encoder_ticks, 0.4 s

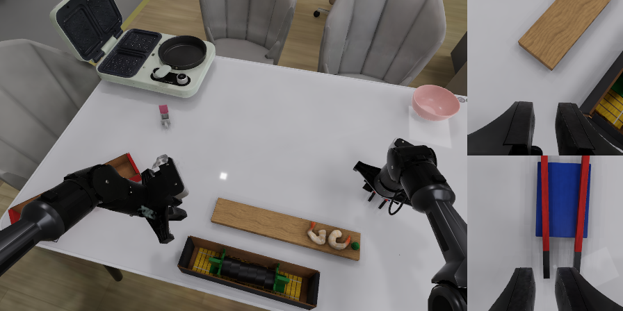R joints 7 122 -102 -13 58 41, 495 -272 55, 27 -14 -95, -47 -88 0, 13. L joints -8 87 -54 -35 46 69, 318 169 119, 28 -42 -86, -83 -56 0, 14. Camera 105 -3 695, 54 12 -83, 22 -97 0
2127,3439,887,1902,2708,2517,13,1962,3034,1432,1652,2568,2834,14

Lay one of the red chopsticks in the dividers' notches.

2117,3464,850,1918,2725,2498,13,1962,3034,1432,1652,2568,2834,13
